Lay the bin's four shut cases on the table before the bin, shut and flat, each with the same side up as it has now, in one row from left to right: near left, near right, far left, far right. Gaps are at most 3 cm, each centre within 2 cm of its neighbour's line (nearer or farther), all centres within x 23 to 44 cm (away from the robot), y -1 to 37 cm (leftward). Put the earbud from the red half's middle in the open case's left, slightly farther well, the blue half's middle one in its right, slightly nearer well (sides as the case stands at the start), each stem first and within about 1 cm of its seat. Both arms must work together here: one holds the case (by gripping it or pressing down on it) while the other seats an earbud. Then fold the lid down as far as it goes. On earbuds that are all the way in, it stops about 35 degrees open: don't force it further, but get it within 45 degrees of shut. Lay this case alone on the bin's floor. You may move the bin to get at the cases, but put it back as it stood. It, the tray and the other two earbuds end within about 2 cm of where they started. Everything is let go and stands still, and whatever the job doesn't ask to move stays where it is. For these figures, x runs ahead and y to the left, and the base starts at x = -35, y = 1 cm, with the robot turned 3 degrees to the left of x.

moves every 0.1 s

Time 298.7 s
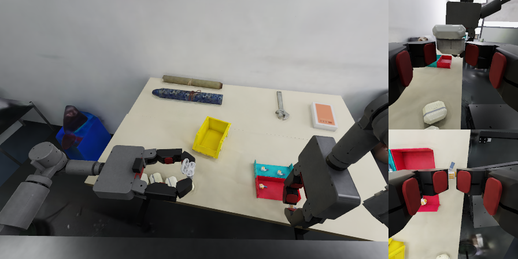C547 R578662309500600500482500402003e626597295 L496634327600500491491500400035e383628269 E500548

B520500500
B520500500
B520500500
B521500500
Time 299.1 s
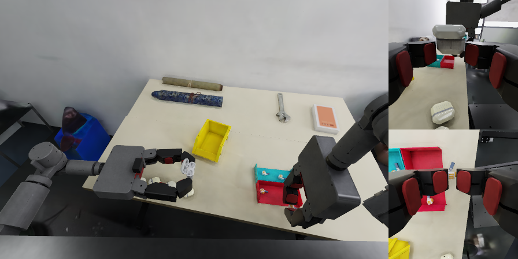C548 R578661308500600500482500402003e625596294 L496633326600500491491500400035e383627267 E500548

B521500500
B521501500
B521501500
B516501499
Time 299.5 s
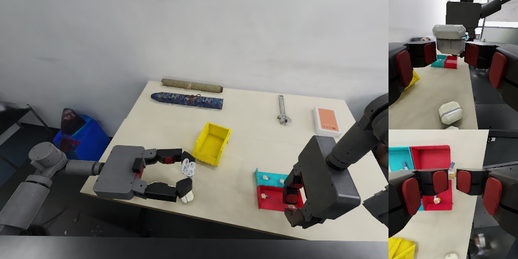C548 R575660307500600500482500402003e622595292 L493632325600500491491500400035e380626266 E500548

B510501500
B506501500
hold
hold
